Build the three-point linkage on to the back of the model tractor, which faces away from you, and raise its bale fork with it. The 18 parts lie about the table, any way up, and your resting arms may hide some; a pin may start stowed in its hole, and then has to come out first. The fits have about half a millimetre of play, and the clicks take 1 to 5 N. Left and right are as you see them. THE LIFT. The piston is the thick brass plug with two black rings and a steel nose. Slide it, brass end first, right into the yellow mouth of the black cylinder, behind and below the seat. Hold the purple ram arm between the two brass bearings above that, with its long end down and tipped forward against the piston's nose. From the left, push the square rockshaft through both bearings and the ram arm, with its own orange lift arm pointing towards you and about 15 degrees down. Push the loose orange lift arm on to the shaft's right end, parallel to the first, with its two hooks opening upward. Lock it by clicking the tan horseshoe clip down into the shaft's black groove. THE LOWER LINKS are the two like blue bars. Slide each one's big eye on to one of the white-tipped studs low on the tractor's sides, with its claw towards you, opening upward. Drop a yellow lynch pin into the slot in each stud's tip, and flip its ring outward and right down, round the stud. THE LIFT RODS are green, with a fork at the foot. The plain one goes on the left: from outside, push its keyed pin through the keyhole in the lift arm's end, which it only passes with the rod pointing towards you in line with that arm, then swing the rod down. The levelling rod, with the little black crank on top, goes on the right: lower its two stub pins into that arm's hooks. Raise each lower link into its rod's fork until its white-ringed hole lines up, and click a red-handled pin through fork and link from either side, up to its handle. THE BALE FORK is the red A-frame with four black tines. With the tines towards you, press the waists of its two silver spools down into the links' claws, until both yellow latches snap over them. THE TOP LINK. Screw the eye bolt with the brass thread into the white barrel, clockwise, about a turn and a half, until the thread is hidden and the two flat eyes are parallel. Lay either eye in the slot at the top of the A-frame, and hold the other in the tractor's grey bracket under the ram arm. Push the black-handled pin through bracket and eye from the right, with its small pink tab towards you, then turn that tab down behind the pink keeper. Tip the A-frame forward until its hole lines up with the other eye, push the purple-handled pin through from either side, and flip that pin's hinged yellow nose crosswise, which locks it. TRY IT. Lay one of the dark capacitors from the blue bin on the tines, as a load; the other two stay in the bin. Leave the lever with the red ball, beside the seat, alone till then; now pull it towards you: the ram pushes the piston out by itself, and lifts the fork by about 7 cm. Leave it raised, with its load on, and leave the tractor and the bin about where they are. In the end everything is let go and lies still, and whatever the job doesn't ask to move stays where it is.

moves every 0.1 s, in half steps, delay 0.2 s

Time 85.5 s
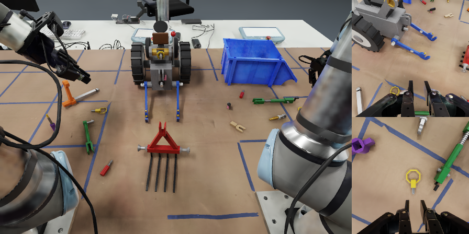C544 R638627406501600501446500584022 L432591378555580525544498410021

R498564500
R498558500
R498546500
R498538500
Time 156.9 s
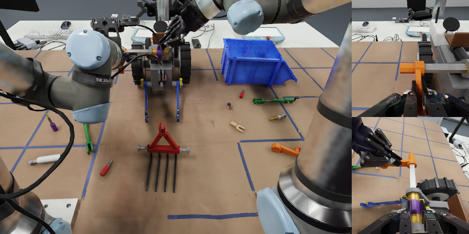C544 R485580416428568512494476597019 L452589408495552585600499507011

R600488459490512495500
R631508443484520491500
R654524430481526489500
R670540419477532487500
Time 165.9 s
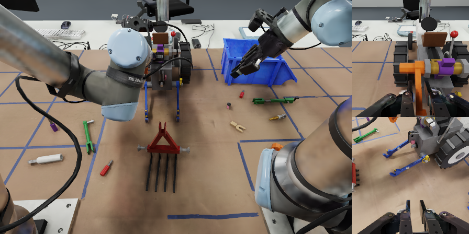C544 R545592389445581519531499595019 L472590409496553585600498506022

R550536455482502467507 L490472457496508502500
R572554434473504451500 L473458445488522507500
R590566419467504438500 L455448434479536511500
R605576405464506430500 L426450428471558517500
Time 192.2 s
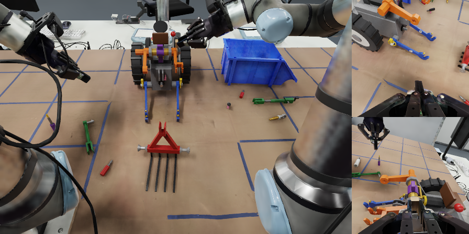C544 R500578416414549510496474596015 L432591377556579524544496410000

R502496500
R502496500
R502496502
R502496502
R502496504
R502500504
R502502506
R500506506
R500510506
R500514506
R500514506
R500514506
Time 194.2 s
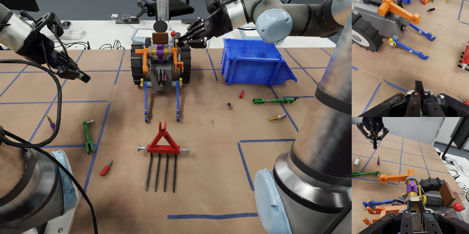C544 R500578416414549510496473596015 L432591377556579524544496410000

hold
hold
R500500500
R500502502
R500506502
R500508504
R500512504
R500514504
R500514504
R500500500
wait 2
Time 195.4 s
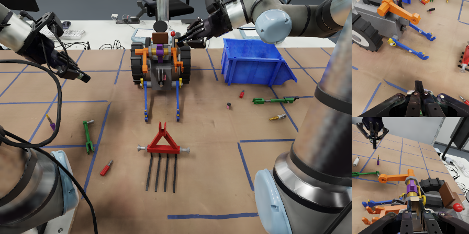C544 R500579417414549510496473596015 L432591377556579524544496410000

hold
hold
hold
hold
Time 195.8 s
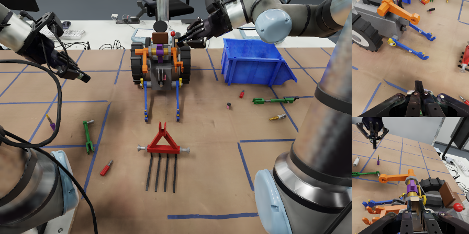C544 R500579417414549510496473596015 L432591377556579524544496410000

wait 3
R500502502502500500514
R500502502502500500506
R500500502502500500506
R500502500500500500506
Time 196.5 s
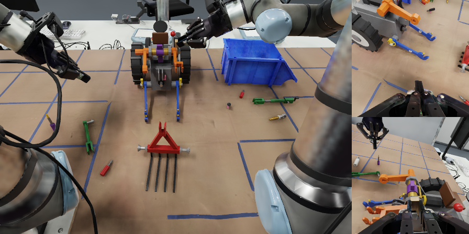C544 R500578417414550510496473596015 L432591377556579524544496410000

R500502500500500500506
R500502500498500500495
hold
hold
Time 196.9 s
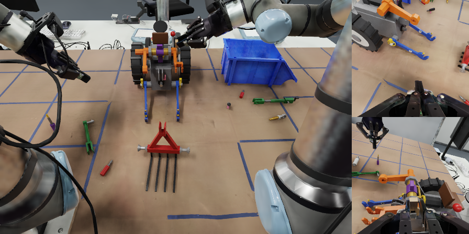C544 R500578417414549511496473596021 L432591377556579524544496410000

hold
hold
R500500500500500500479
R500500500502500500480
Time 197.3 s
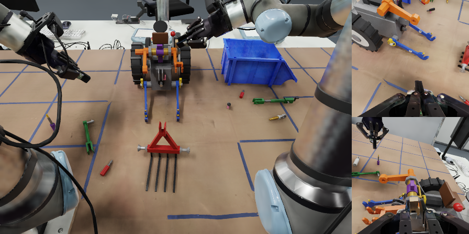C544 R500579417414550510496473596021 L432591377556579524544496410000

R500500500502500500479
hold
R500500500500500500485
R500500500500500500485
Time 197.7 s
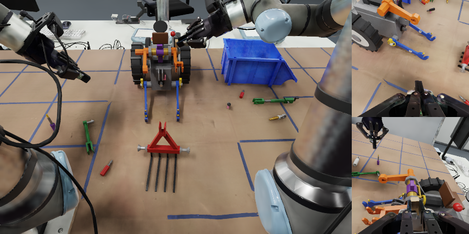C544 R500579417414550510496473596015 L432591377556579524544496410000

R500500500500500500485
hold
R500502500
R500504500
R500508502
R500512504
R500512504
R500512504
R500510502
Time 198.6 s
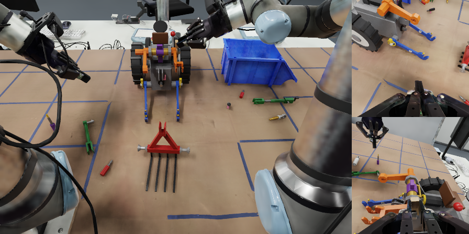C544 R500579417414550510496473596015 L432591377556579524544496410000

R500500500
R500500500
hold
hold
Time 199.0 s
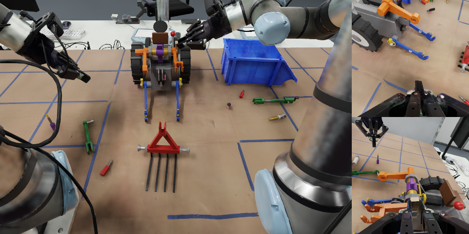C544 R500580417414550510496473596015 L432591377556579524544496410000

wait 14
R500502500
hold
hold
hold
hold
R500502502
R500500500
hold
R500500498
R502498496
R502498494
R502496494
R502496494
R502496496
R502498496
hold
hold
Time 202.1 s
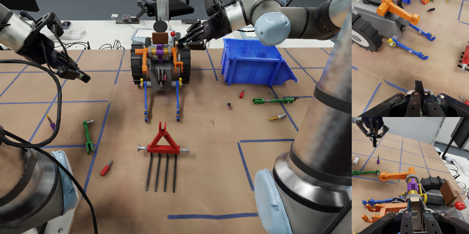C544 R500580417414550510496473596015 L432591377556579524544496410000

hold
R502498498500500500514
R502498498500500500512
R502498498500500500512
R502498500500500500512
R502498500500500500512
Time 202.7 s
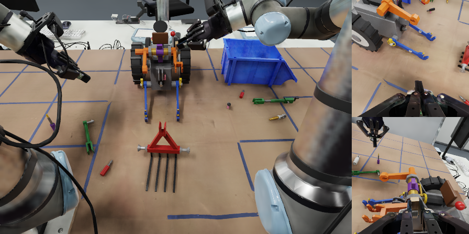C544 R500580417414550510496473596015 L432591377556579524544496410000

hold
hold
hold
R506494500 L496506498492492502526
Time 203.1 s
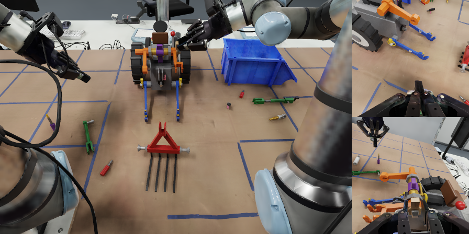C544 R500580416414550510496473596027 L432591377556579524544496410000

R512490499 L492514498484484503526
R530486494498502498500 L484532493464464506526
R547484488496504496500 L478548491447448509526
R574492470491510489500 L469570488427424514512
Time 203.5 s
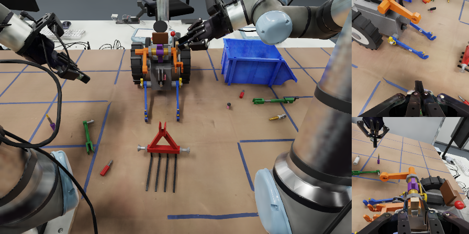C544 R501580416414550510496473596027 L431592377555580523546494412007

R597502453485516483500 L461586486413406520500
R620522428475526473500 L455596484407392525500
R639538409468536466500 L451602481404382531500
R652554394464544460500 L451604481410374539500
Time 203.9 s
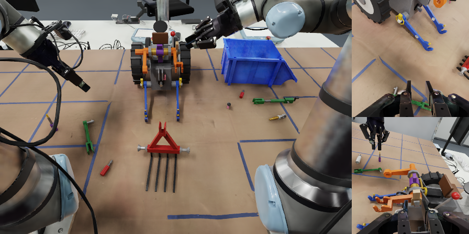C544 R509578414416553512499476597027 L428600376545588513569475433027

R658562384462550456500 L449606481413370548500
R650564388464550458500 L453598484423378550500
R640562393468548460500 L455592484433386551500
R613552414474540469500 L465574488448408545500
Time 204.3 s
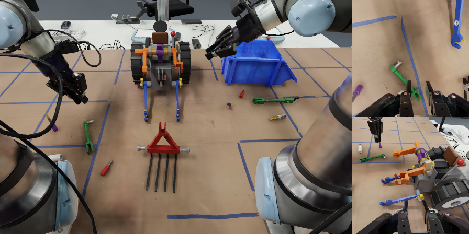C544 R529584400430570517515490598027 L421614373527596493596473495026

R590542431479532475500 L472558491462428538500
R558528455487522483500 L482538493475452525500
R536518472491514489500 L490522495485472515500
R519510485494508496500 L494512498492484508500
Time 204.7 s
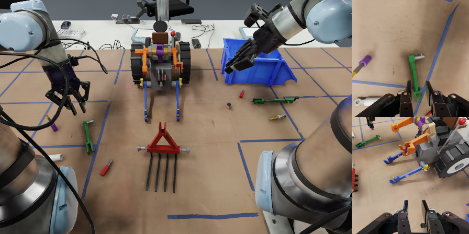C544 R541589391442579520528497596027 L417622372515597481594491532026

R508506492 L498504500496492504500
R504504496
R500504498
R500504498
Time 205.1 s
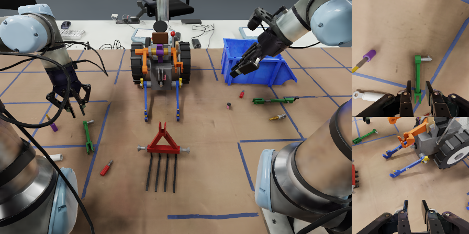C544 R545591389445581520533499595027 L416624371513597478591498541026

hold
hold
hold
hold
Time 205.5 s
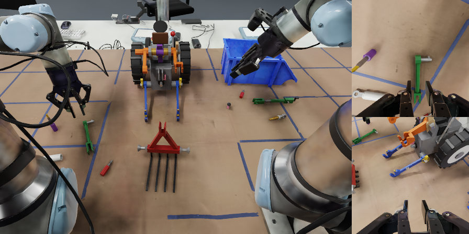C544 R545591389445581520533499594027 L417624371512597477591498542026

hold
L502510498
L504520496
L509540490
L513558487500500502500
L513566485
L515570485
L511564485
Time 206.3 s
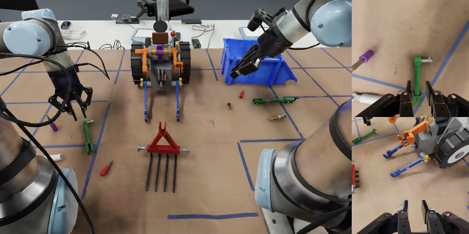C544 R545591389445581520533499594027 L417628371512597478591498541026

L509558484
L507546488
L505538490
L504526492
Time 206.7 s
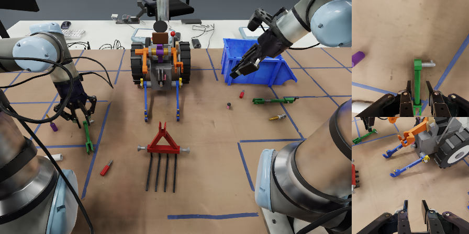C544 R545591389445581520533499594027 L419635369512597478591499541026

L502516494
L502508496500500500474
L500502498500500500474
L500500498500500500474
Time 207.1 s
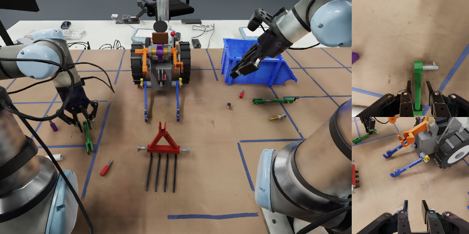C544 R545591389445581520533499594027 L419639368511597478591499541026

hold
L500500498500500500488
L500500498500500500490
L500500498500500500490
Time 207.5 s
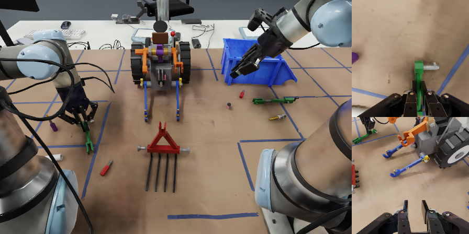C544 R545591389445581520533499594027 L419639368511597478591499541010

L500500500500500500490
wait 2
L500492500
L500484500
L502464502
L506446504
L521424513506504502490
L539406520508510502490
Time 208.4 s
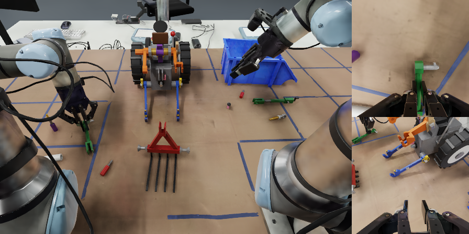C544 R545591389445581520533499594027 L419637368512597477591499541010

L570392536514518503490
L596384547518524503490
L621380558522530505490
L639378565524534505490
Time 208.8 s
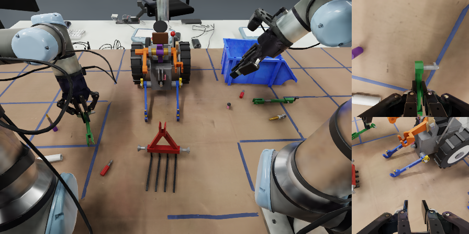C544 R545591389445581520533499594027 L424627370510597480593498538010

L649378570526538505490
L654378572526540507490
L645386568524538507490
L635394561522534507490
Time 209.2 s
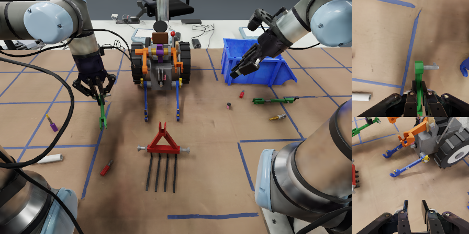C544 R545591389445581520533499594027 L439613378505599488597498525010

L610416550518528507490
L586434538514522505490
L557458525510514505490
L535474516506508502490
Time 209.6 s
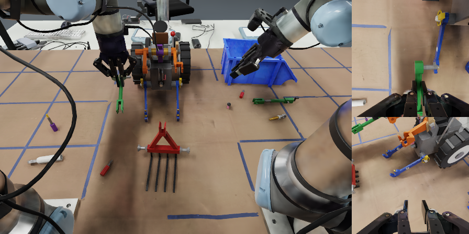C544 R545591389445581520533499594027 L455600385501600497600499510010

L520486509
L510494505
L506498502
hold
